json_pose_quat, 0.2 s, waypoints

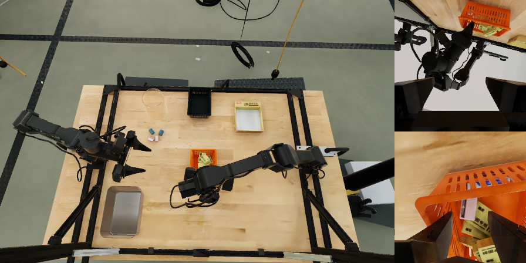R -78 -23 52, 31 -4 -95, 16 99 1, 32. L -57 211 200, -15 -97 -21, 96 -10 -25, 80. Camera -295 25 1009, 40 0 -92, 2 -100 0
{"right": {"position": [-0.078, -0.023, 0.052], "rotation": [0.159, 0.079, 0.984, -0.006], "gripper": 0.032}, "left": {"position": [-0.057, 0.211, 0.200], "rotation": [0.344, 0.519, 0.577, -0.528], "gripper": 0.080}}

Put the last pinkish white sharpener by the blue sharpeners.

{"right": {"position": [-0.074, -0.023, 0.038], "rotation": [0.160, 0.077, 0.984, -0.006], "gripper": 0.031}, "left": {"position": [-0.057, 0.211, 0.201], "rotation": [0.344, 0.519, 0.577, -0.529]}}
